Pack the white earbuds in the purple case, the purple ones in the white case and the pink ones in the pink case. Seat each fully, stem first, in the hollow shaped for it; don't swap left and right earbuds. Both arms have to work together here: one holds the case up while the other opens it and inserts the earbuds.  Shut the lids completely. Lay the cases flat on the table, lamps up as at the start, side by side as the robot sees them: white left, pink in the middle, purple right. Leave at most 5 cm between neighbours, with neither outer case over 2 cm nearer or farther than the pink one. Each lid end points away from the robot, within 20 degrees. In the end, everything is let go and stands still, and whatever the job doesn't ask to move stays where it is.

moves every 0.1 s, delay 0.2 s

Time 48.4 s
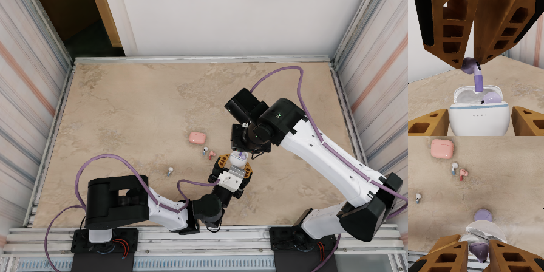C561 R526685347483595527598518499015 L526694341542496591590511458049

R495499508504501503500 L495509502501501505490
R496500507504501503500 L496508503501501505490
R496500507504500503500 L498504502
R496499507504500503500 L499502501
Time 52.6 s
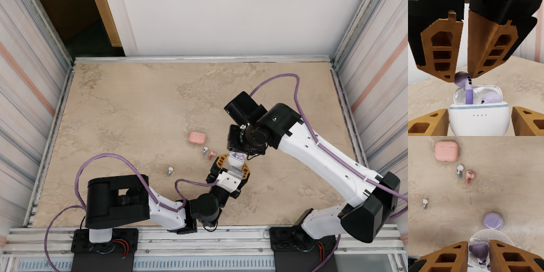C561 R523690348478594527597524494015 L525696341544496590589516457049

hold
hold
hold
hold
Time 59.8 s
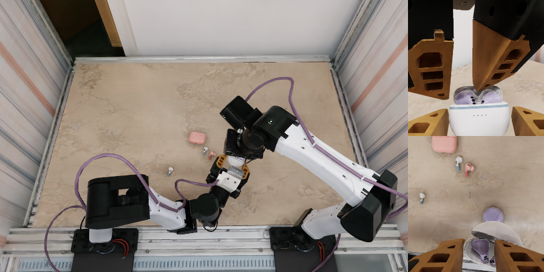C561 R522692346479595524597522494023 L525696341544496590589516458049

hold
hold
hold
hold
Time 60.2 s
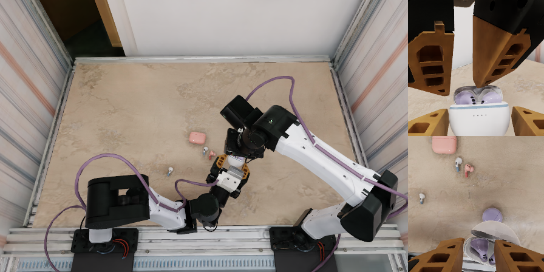C561 R522691346480595524597522495023 L525696341544496590589516458049

R501484502502501502500
R502467504503501503500
R504457505503499504500 L500499500
R507458504501498503500 L500499501
R510467502497491504504 L497496503501503503490
R508473500495485506500 L495494504502506506490
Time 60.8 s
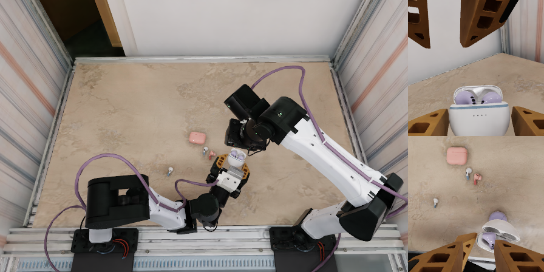C561 R522680349476592530596527495023 L525696341544496590589516458049

R505486494494476511510 L491491505503510509490
R500495486495469515508 L490485504505513511490
R493503482497464518511 L490485500505515513490
R487505480499461521508 L491490498505516515490
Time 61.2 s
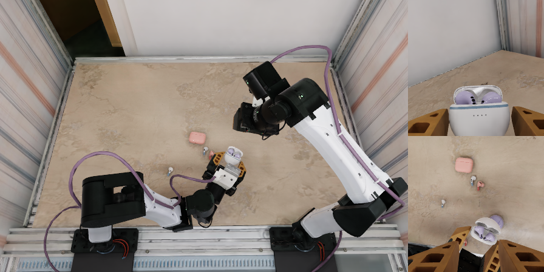C561 R527671353469591527595532503032 L522696344547498588587521455049

R481505481503459524511 L491497494505517516490
R477504483507459526508 L490501492505518516490
R473510484509459526511 L489504490505518516490
R471512485510459525508 L490504488504518515490
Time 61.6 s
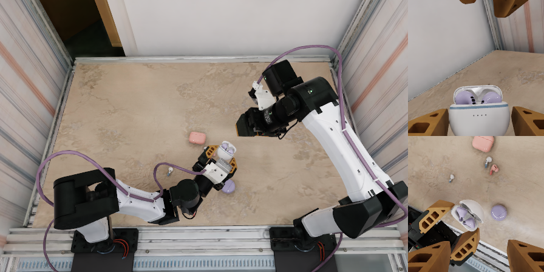C561 R529675350451587509585545528046 L516693345557500582578531446049

R471516485510460523510 L493503487504516512490
R472520486510461521507 L495504487503514510490
R474522489507468517506 L499504490502510507490
R476519491506475514500 L500502492501507505490
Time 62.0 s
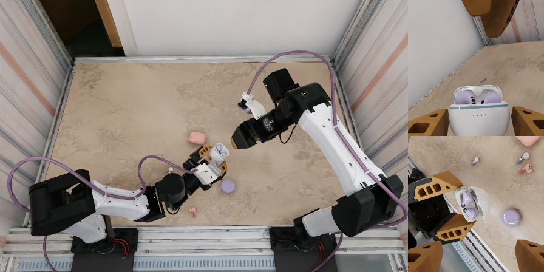C561 R524682346438578492561554558059 L511694344567505574566542437049

R479511492504484512500 L501499494501505503490
R480506491503489511500 L500497496501503502490
R482503490500493509500 L499495497
R485502491499495508500 L499495497
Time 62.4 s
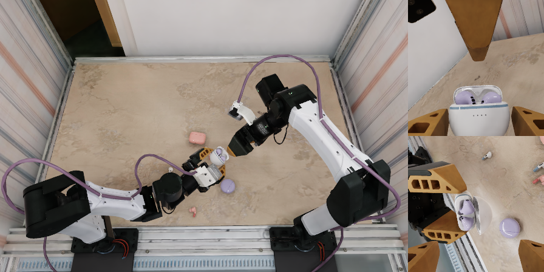C561 R521688346435574484544554572063 L511696343571508570560545434049

R487501492498496508500 L499495498
R489500491497496507500 L500498499
R489500490497496507500
R489499490496496507500
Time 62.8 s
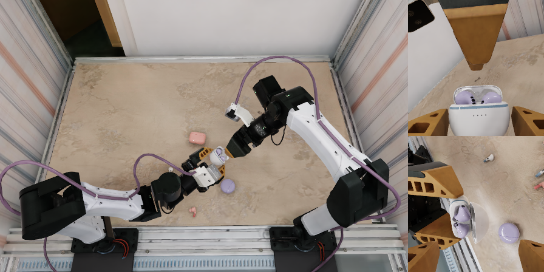C561 R519689346435574484542553574063 L511694342572508569559546433049

R489499490496496507500
R491499491497497506500
R494499494498498504500
R496499497499499503500
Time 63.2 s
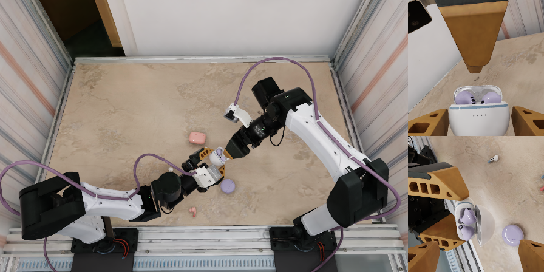C561 R518690345433572481539555574063 L511695342572508568558546433049

R498498499
hold
hold
hold
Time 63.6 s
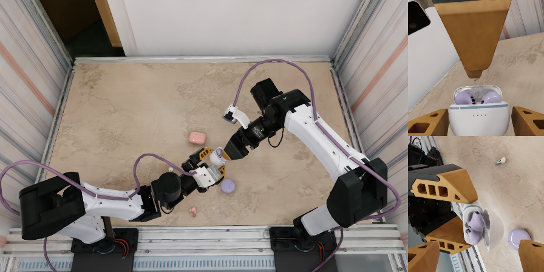C561 R516689344431569479536558573063 L511695342572508568558546433049

hold
R497504499500499500500
R494509499501499502500
R491511498
R489510499501499503500
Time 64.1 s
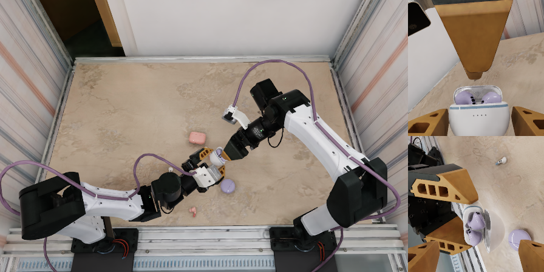C561 R516690344430569479535558574063 L511695342572508568558546433049

R489501498501499502500
R490496497500499501500
R492493495
R494491495497500500500
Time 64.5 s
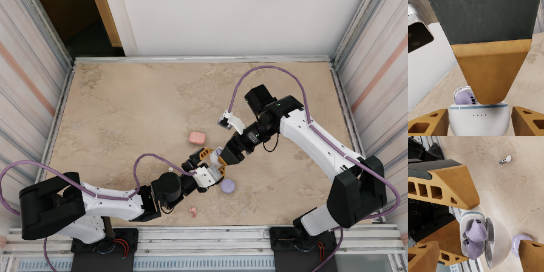C561 R513694342430568477532558575063 L511695342572508568558546433049

R496489496
R497486495498500500500
R498483495498500500500
R498481494498499500500
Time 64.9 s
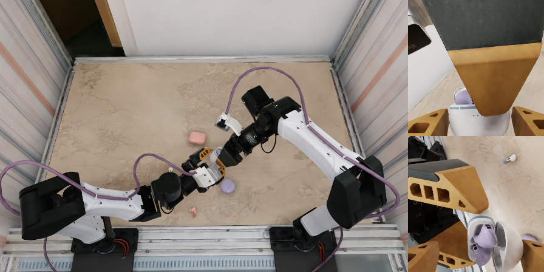C561 R512694341431568476531559575063 L511695342572508568558546433049

R499480493497499500500
R500480492497498500500 L500503500
R500481491497498500500 L500505500
R500481490496498501500 L500505500
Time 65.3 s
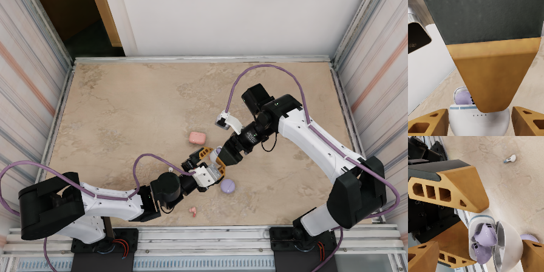C561 R512691340432569476532558575063 L511693342573506569559545433049

R499481488496497501500 L500505500
R498480486496497502500 L500505500
R499477486495497502500 L500505500
R501476486496497502500 L500504500
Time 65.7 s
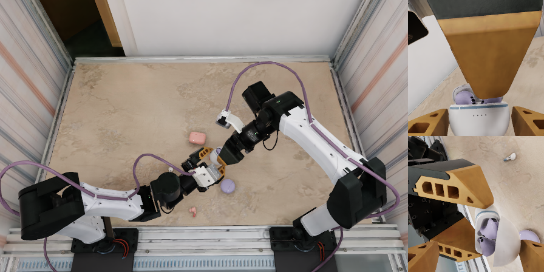C561 R513689340433570476533558575063 L511693342573506569559545433049

R504474488496497502500 L500502500
R508476491497498501500
R508483494 L500497500
R507489496 L500497500
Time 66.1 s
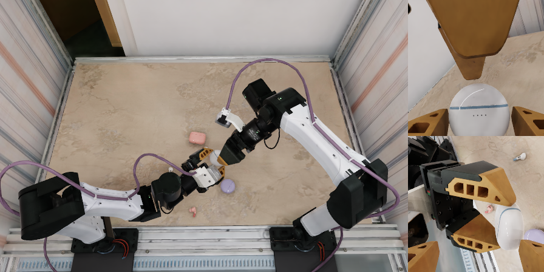C561 R513684337432568472530560574063 L511695342572509568558546433049

R506493497 L500497500
R505493499 L500497500
R504493500 L500497500
R503493501 L500497500
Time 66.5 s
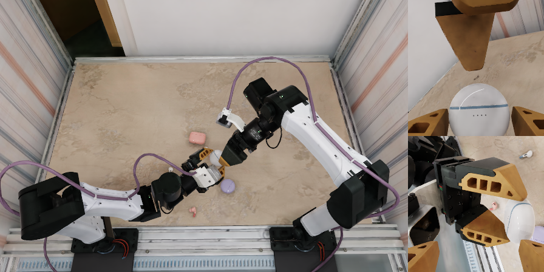C561 R514682336433568470528561574063 L511695342572509568558546433049

R502496501 L500497500
R502498500 L500497500
L500497500
L500497500
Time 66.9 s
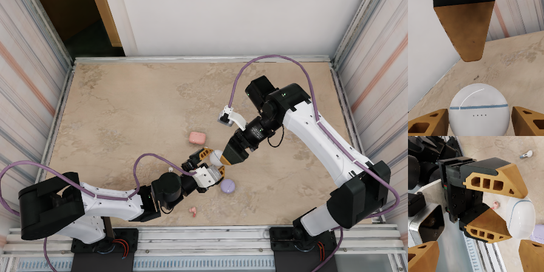C561 R514681336433568470529561574063 L511695342572509568558546433049

L500498500
hold
hold
hold
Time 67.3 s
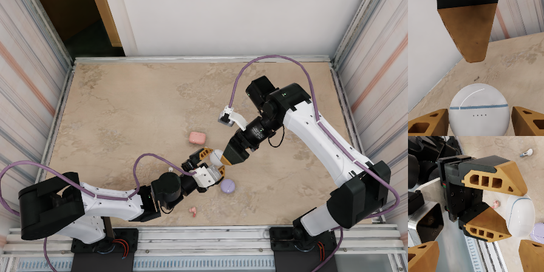C561 R515681336433568470529562573063 L511694342572508568558546433049

hold
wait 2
L499500511497497499490
L498498522494495498490
L489508540486489500490
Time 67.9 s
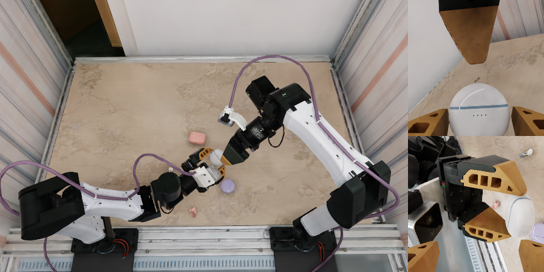C561 R515681336433568470529562573063 L511694342572508569559546433049

L484518552479486501490
L478530559472482502490
L473540560467481502490
L471547559464479501490
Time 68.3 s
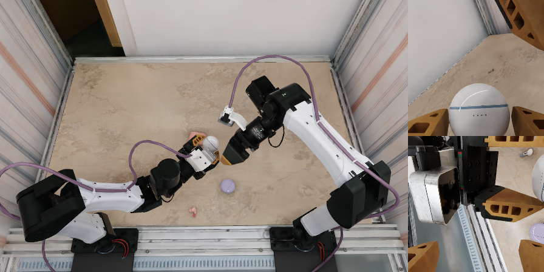C561 R515681336433568470529562573063 L505695356562513578569538439049

L469548558463477499490
L468548557463475497490
L467547556463473496490
L465547554464470494490
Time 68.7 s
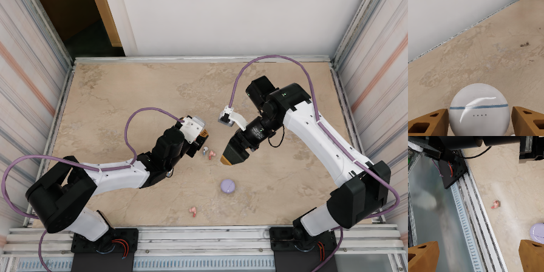C561 R515681336433568470529562573064 L494705378541537583584521450049

L464547552464469493490
L465547542467470494490
L467547532470472495490
L476547514476480498490
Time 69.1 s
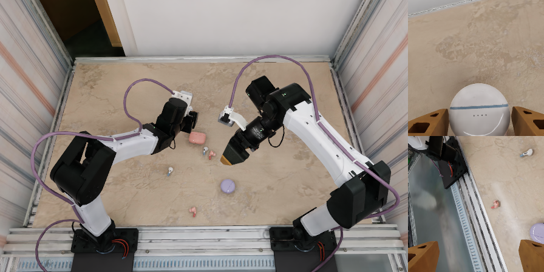C561 R515681336433568470529562573064 L483716400519559578597502475049

L485547501480487500490
L492540493485493501490
L497531494489495501490
L498520497492497501490
